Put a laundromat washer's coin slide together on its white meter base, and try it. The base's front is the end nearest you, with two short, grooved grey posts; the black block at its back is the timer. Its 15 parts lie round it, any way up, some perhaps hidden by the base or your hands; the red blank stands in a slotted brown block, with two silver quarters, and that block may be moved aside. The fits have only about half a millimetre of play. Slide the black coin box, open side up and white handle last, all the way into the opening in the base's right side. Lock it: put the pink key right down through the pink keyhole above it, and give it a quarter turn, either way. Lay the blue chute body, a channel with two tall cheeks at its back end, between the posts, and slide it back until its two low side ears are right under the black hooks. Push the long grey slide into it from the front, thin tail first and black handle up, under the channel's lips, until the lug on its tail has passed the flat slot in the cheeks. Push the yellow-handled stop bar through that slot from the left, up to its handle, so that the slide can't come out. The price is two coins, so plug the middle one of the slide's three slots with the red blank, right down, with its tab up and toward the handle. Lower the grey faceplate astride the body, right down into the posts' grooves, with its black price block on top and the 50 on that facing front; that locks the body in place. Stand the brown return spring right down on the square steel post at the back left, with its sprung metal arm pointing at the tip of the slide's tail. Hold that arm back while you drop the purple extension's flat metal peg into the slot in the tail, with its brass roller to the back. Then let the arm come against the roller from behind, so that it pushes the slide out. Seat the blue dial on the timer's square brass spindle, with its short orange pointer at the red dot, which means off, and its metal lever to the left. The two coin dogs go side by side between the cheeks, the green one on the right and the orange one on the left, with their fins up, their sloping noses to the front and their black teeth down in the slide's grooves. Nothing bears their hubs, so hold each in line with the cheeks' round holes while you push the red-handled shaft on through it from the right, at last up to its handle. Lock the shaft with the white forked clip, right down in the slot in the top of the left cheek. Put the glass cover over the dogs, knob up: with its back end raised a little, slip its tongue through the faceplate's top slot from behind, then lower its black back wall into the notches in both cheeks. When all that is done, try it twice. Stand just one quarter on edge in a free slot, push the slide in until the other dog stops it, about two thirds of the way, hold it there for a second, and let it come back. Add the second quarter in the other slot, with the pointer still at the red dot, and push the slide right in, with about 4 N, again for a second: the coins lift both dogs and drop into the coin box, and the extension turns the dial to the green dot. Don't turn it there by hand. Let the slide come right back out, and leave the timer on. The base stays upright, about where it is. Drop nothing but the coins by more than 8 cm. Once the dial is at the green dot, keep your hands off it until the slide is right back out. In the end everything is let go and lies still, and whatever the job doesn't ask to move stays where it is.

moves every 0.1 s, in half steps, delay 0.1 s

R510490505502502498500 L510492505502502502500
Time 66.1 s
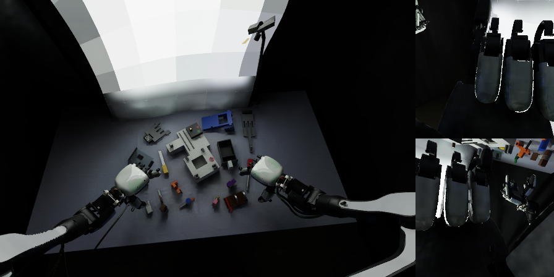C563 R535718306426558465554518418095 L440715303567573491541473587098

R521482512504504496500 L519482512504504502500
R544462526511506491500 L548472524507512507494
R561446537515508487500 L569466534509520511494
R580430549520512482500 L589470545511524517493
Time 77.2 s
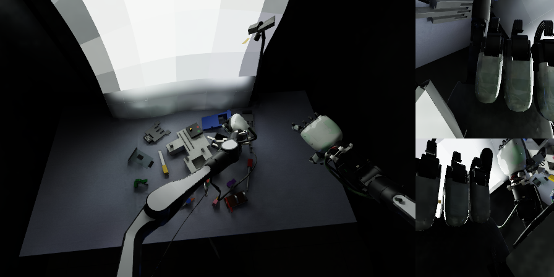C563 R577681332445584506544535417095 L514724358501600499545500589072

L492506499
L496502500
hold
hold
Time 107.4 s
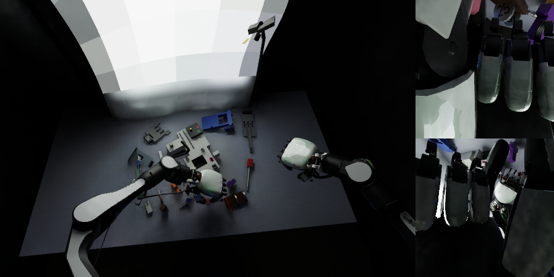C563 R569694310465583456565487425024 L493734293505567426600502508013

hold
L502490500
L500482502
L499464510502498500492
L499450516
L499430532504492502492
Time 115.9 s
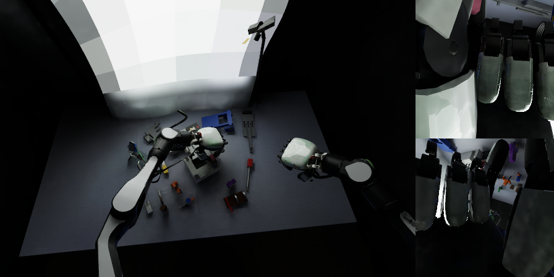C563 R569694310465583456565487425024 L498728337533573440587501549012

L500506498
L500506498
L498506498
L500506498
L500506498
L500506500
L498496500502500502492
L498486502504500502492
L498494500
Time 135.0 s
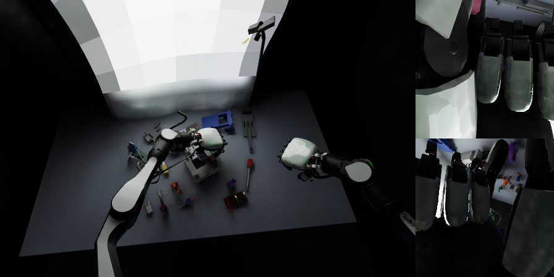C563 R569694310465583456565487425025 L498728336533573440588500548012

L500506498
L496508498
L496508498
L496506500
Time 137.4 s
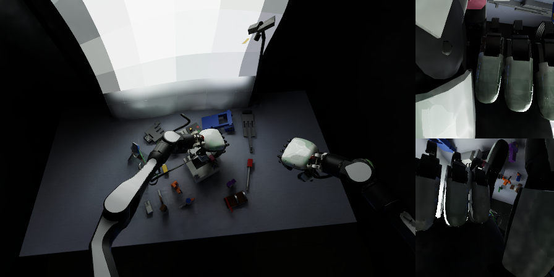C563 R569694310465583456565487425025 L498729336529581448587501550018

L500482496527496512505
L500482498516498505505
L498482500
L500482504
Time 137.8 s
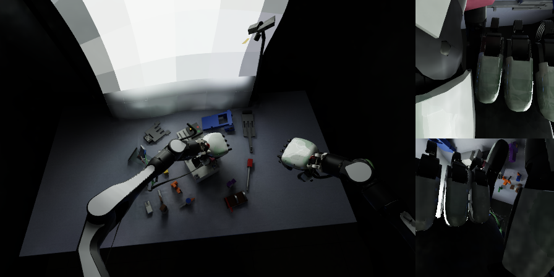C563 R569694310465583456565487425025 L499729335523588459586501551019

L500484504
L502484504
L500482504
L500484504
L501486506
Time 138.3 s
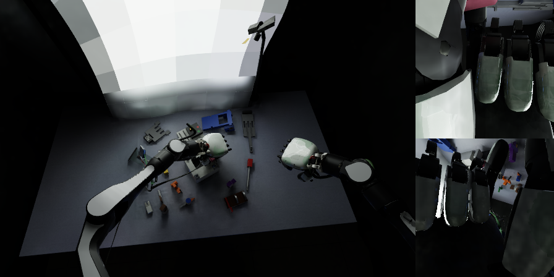C563 R569694310465583456565487425025 L498729335524588458586501551019

L503490506
L504494502
hold
hold
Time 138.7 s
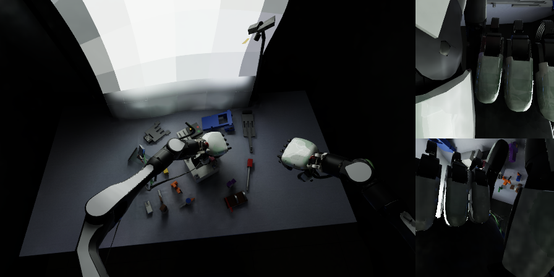C563 R569694310465583456565487425025 L499728335525588458586500551019

hold
L498504500
L496508496498500500500
L496508496498500502479
L498506498498500502479
L498502500500500500488
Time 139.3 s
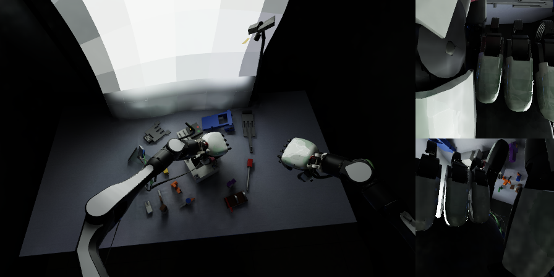C563 R569694310465583456565487425025 L499728335525587457586500551013

L498502502500500500492
L498502500500500502492
L498502500500500502492
hold
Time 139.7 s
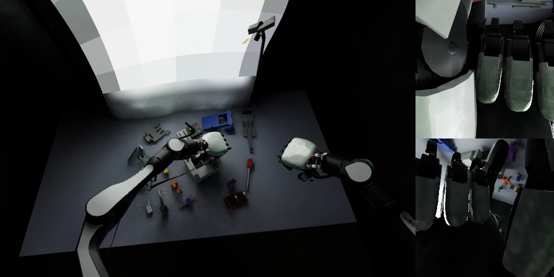C563 R569694310465583456565487425025 L498728335525587457586501551012

hold
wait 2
L500502498500498500492
hold
L500504498500484500492
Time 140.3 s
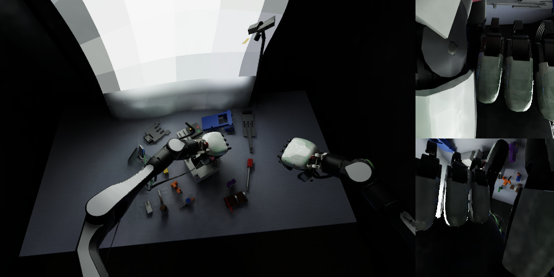C563 R569694310465583456565487425025 L499728335525587457586501552012

L500504500500472500492
L498504500502464500492
L498504502502462498492
L498504500504466498492
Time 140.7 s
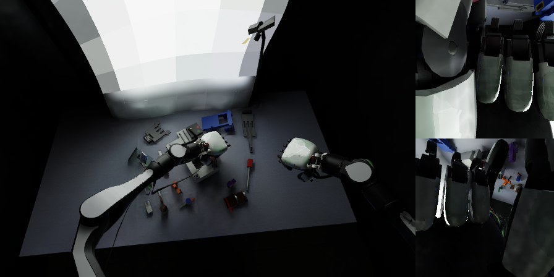C563 R569694310465583456565487425025 L499728335534586463574500567012

L498502498502468496492
L498502498502478498492
L498502498500486498492
L498504498500490500492
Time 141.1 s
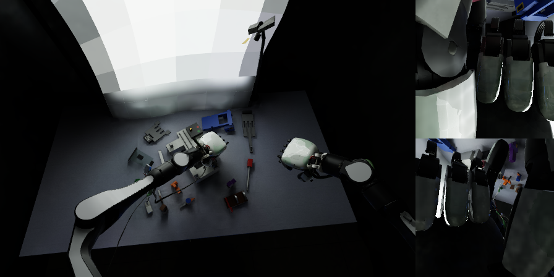C563 R569694310465583456565487425025 L499728335541587471561497579012

L500504498498490500492
L504500500498484500492
L510496501498480500492
L510496499494470500492
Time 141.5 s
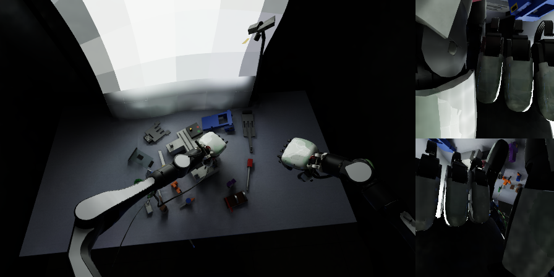C563 R569694310465583456565487425025 L499728336543587475554497584012

L510498501494464501492
L508500501496460502492
L508498501498460502492
L508500501500460502492
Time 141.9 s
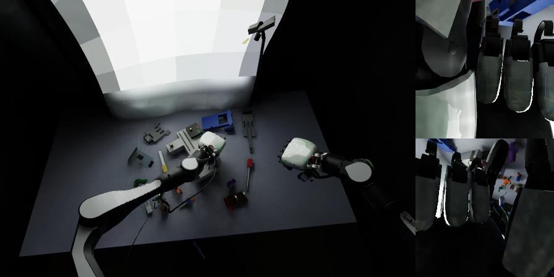C563 R569694310465583456565487425025 L499728336547587485530500595012

L508500501500460500492
L504500502500460500492
L502502502500458500492
L502502502500458500492
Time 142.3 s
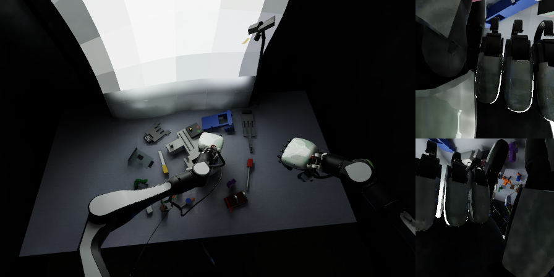C563 R569694310465583456565487425025 L499727337550587497506500600012

L504502502500460500492
L504502500500460500492
L504500500500460502492
L504500502500460502492
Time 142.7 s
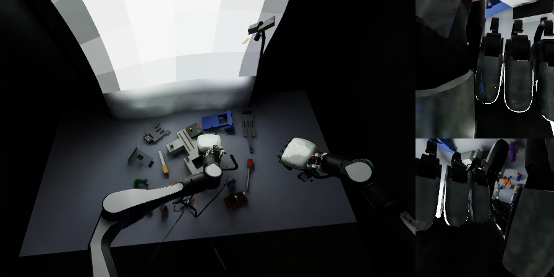C563 R569694310465583456565487425025 L499728337548587513475499597012

L504500500498460500492
L504500500500460500492
L504500500500458500492
L504500500500474500492
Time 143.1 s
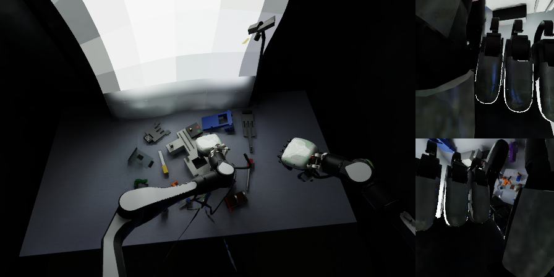C563 R569694310465583456565487425025 L499728338542587526449499586012

L504500498500492500492
L506500499
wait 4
L502500500500500498517
L502498500500500498517
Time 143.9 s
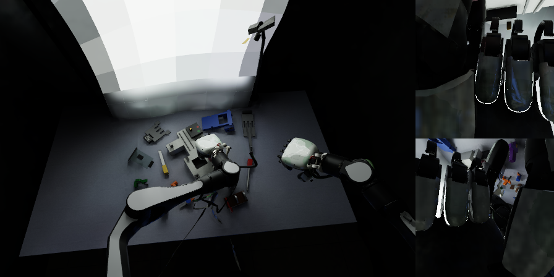C563 R569694310465583456565487425025 L499728338541587528445499584012

L502498500500500498513
L500500498498500500508
L500502496498500500506
L502502496498500500505
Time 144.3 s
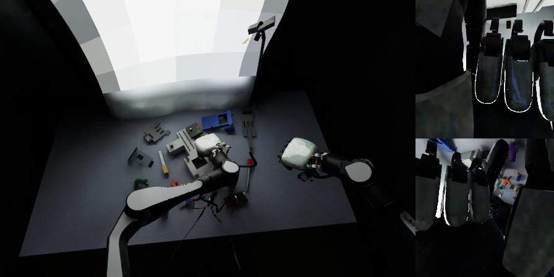C563 R569694310465583456565487425025 L498727339541587528445499583018

L502502498498500500505
L502502498500500500505
L500498498500500500505
L496496500500502502505
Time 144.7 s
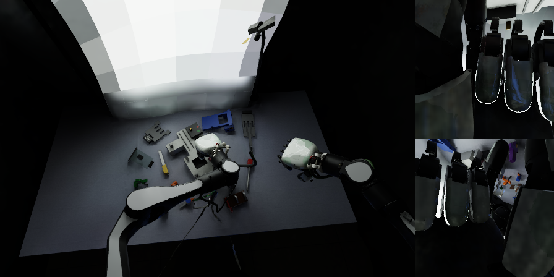C563 R569694310465583456565487425025 L498727339541587528445499583018

L496484500
L496472502
L496450502
L494428505
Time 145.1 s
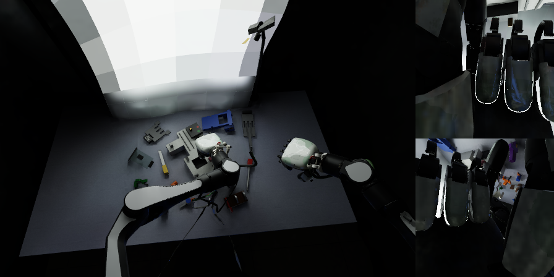C563 R569694310465583456565487425025 L499724337542587526447500585019

L491446507
L487476509
L486500503
L488502503
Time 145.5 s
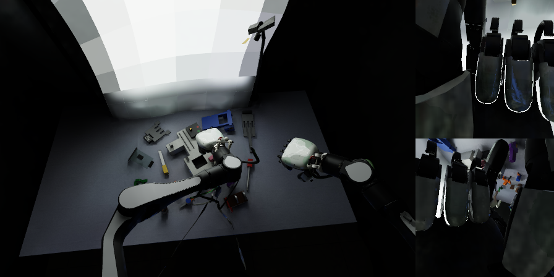C563 R569694310465583456565487425025 L500716338542587527447500585019

L492498505
L492498505
L492498503
L494498503
L498498504
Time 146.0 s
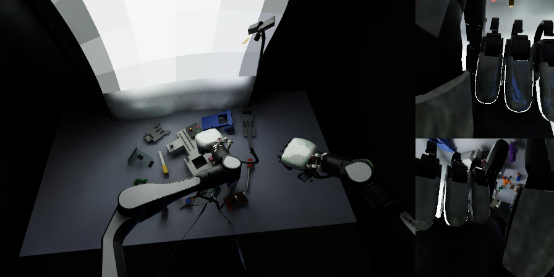C563 R569694310465583456565487425025 L499716338542587527446500584019

hold
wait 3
R491506511504494498505 L488482503
R484512523506490497505 L475464506498502502500
R464526541509482491509 L457434510496502504500
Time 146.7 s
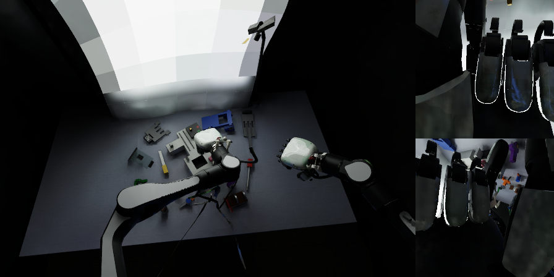C563 R568695311467584457567489426025 L498715338541587526447500585019

R451536558515472487509 L443416513496502506500
R430548572519464486514 L431406508496502506500
R417556575519462486512 L423404504496504506500
R411560579519458484516 L420406493494506503500
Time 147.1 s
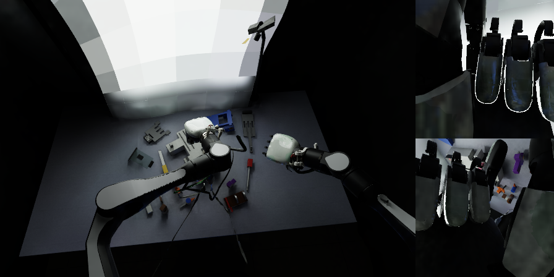C563 R558702325487593466581491442033 L486696340536591520451500587019

R409562577519456484514 L417408487494506503500
R409562579519456484517 L413416479494510503500
R409562579519458484514 L410422472492514503500
R407562581520456482514 L404438466492518501500
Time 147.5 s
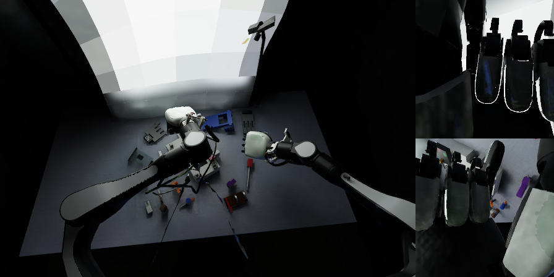C563 R545711339505598480592487463044 L472681337533594513458502591019

R407562579520456482511 L403450462494522501500
R407562581521456484509 L403490460494530503500
R409564579521458484507 L407524462492536501500
R411566577520458482505 L418566469492538499500
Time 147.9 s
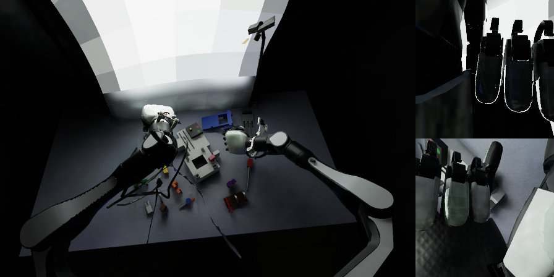C563 R529721358523597504597477492053 L452674329529596500481506598019

R409564577520458482505 L428592478494536498500
R436544545511474491500 L431608480494534498500
R465524513500492498500 L433608482498530498500
R486510499 L428600476502528496500
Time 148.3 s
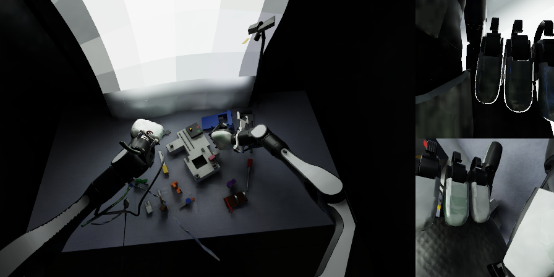C563 R517729367528594518595470508053 L440694326527596490507509599019

L424592468502528496500
R504500502 L413570457504528498500
L406554450508530499500
L402524444510532497500
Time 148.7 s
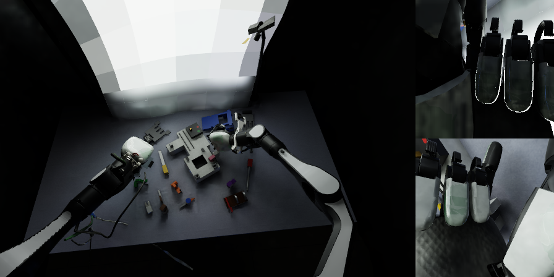C563 R517730367529594518595470508053 L426710318524596486530506595019

L401500438512534501500
L405464438517544509500
L421438437516540501500
L441410441516544501500
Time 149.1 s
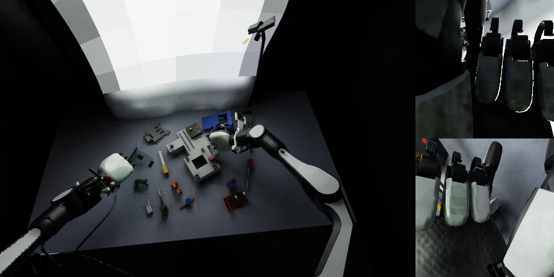C563 R517730367529594518595470508053 L412709307520597487552500585019

L456394444516548503500
L476426470512530503500
L489466489504510500500
L500490500
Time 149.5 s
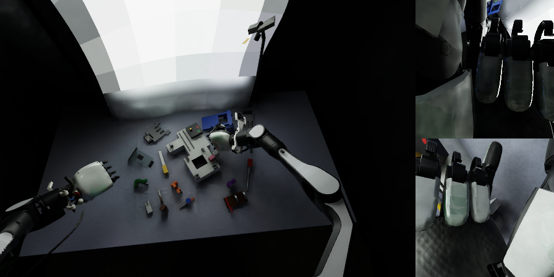C563 R517730367529594518595470508054 L404694299515598491571496570019

hold
hold
hold
hold
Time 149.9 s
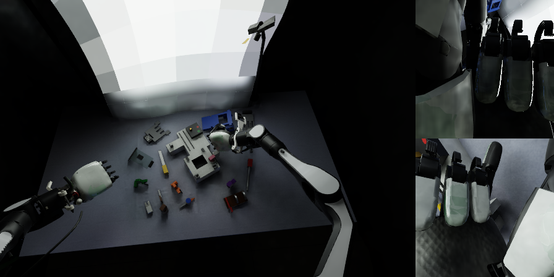C563 R517730367529594518595470508054 L405693299516598491572495570019

R501508510
R502514518
R503524530
R501532534500502502500
R500530528
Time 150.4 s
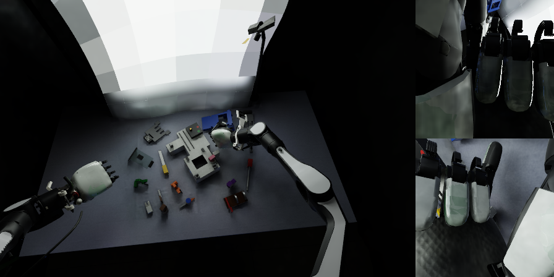C563 R520732372529594518595470507054 L405693299516598491572495570019

R496528520
R491518507498498500460
R490510501498498500460
R490504497498498500460
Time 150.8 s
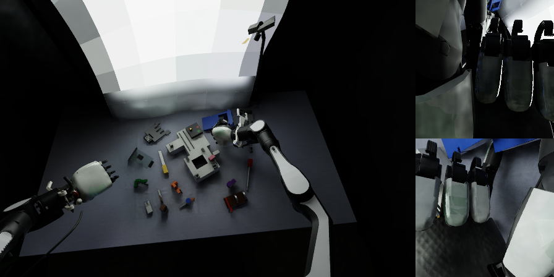C563 R520735376529594518595470506042 L405693299516598491572495570020

R492504497500498500462
R492502495500498502462
R492504495498500502462
R496498500
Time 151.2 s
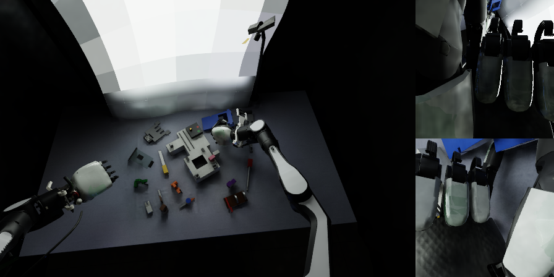C563 R520735376529594518595470506042 L405693299516598491572495570020

R496492502
R494480500
R496472498
R500450502
